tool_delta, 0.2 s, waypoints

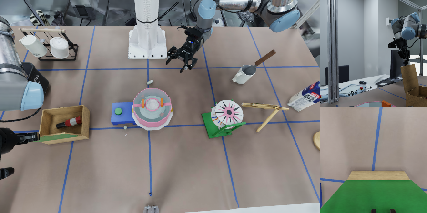R -430 565 126, -5 95 29, -99 0 -17, 23. L 89 573 465, -58 0 -81, -81 0 58, 76. Camera 823, 4 91 42, 100 -4 0

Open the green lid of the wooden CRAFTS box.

R501500498500500500477 L500500500500500500501
